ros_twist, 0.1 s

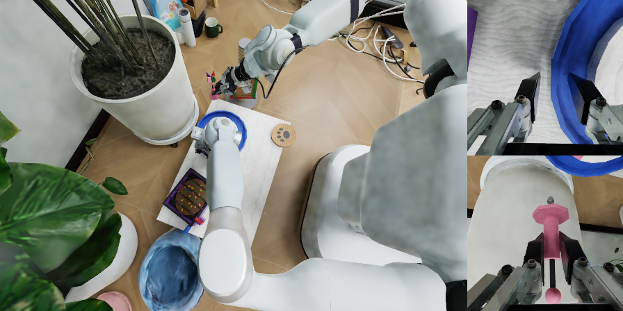R 575 -207 426, 65 16 -74, -24 97 0, 16. L 526 -9 242, 20 2 -98, 3 -100 -1, 29. Camera 357 189 1068, 10 -27 -96, -94 -33 0

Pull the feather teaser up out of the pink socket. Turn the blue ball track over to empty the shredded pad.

right_twist: {linear: {x: 0.000, y: 0.000, z: 0.000}, angular: {x: 0.00, y: 0.00, z: 0.00}}
right_gripper: {position: 0.000}
left_twist: {linear: {x: 0.019, y: 0.004, z: 0.019}, angular: {x: 0.02, y: -0.04, z: -0.03}}
left_gripper: {position: 0.030}
